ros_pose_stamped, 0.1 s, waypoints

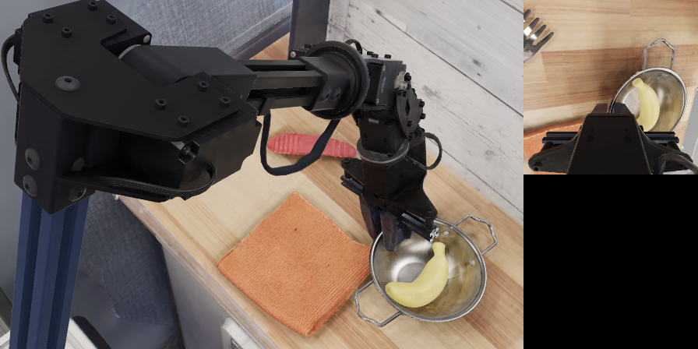R 325 -6 35, -3 -29 -96, 1 -96 29, 6. Camera 36 -176 605, 36 42 -84, 76 -65 0
pose: {position: {x: 0.3249, y: -0.0064, z: 0.0350}, orientation: {x: 0.989, y: 0.002, z: -0.013, w: 0.147}}
gripper: {position: 0.0057}

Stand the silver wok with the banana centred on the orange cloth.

pose: {position: {x: 0.3011, y: 0.0273, z: 0.0650}, orientation: {x: 0.989, y: 0.010, z: 0.012, w: 0.146}}
gripper: {position: 0.0000}
